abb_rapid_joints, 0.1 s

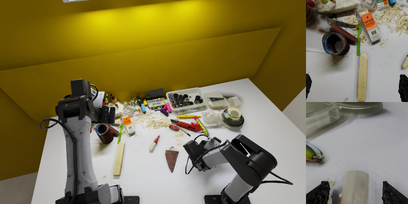R joints 35 95 22 6 62 64, 273 -246 18, 64 -64 -42, -69 -72 2, 58. L joints 12 76 99 -83 6 11, 275 295 307, 49 0 -87, -1 -100 0, 94. Camera -126 62 855, 66 2 -75, -1 -100 -3
T_ROB_R: MoveAbsJ [34.6,94.8,21.6,6.1,62.0,63.6], vmax, fine, tool0;
T_ROB_R: g_MoveTo 57.8;
T_ROB_L: MoveAbsJ [12.5,76.1,98.9,-83.4,6.5,11.2], vmax, fine, tool0;
T_ROB_L: g_MoveTo 94.0;

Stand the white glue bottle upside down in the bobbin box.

T_ROB_R: MoveAbsJ [34.3,93.8,21.9,5.2,61.6,63.8], vmax, fine, tool0;
T_ROB_R: g_MoveTo 58.2;
